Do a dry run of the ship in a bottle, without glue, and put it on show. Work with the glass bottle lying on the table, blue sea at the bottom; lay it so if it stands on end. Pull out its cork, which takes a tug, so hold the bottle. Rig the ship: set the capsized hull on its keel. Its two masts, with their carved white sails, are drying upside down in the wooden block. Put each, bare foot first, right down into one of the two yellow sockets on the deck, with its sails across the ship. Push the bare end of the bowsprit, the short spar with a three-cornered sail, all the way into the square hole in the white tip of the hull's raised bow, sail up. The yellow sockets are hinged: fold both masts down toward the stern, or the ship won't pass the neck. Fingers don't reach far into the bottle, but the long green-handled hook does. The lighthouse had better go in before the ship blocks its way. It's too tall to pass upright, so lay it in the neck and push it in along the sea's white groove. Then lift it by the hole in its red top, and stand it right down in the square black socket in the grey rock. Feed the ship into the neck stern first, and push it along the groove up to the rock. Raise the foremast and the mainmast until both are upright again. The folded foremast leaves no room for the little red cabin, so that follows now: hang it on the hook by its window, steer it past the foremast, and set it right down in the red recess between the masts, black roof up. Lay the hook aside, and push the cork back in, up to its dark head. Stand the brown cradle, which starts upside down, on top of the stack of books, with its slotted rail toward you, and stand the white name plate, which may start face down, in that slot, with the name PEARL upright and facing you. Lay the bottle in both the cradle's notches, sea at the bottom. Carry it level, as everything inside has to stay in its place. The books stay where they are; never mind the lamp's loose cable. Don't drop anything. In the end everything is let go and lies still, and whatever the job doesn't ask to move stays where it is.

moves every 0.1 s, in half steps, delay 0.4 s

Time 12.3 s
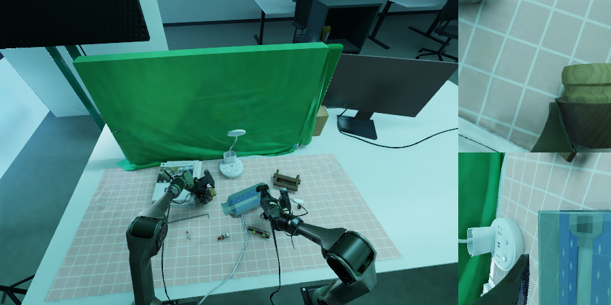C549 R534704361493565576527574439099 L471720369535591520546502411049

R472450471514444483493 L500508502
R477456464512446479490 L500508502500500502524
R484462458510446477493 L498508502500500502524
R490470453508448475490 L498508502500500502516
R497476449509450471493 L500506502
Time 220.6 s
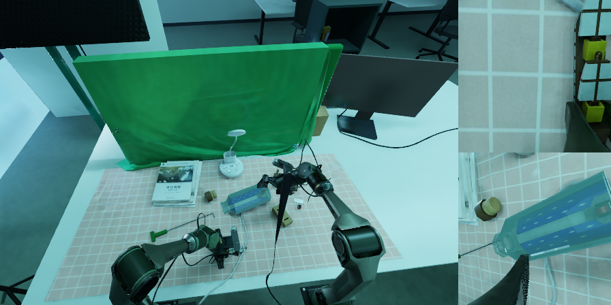C549 R539689359450584523586551499099 L492728305525597505516500401022

hold
L498478500
L498454500
L471450509500494502500
L446454521500490500500
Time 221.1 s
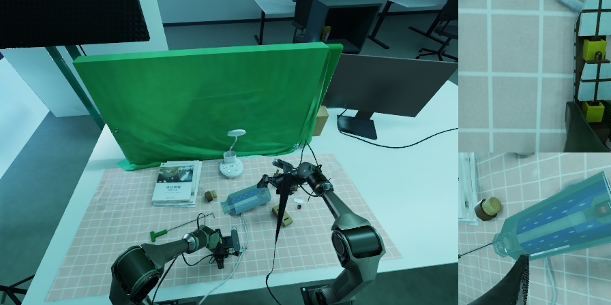C549 R539689359450584523586551499099 L492728305525597505516501401022

L443468525502488500500
L434480524502488500500
L428488522500488500500
L426492521500490500500
L438490539500488500500
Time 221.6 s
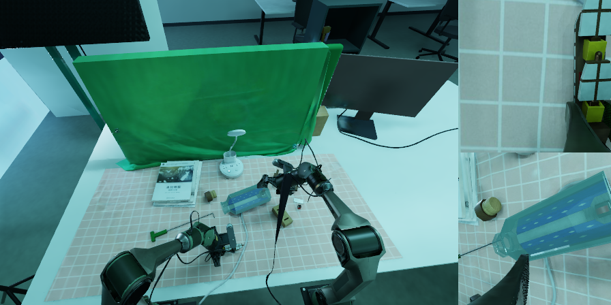C549 R539689359450584523586551499099 L487723307524597505521500402022

L451490556500488498500
L462488563500488498500
L473488576500490498500
L479490578500490498500
L483492577500492498500
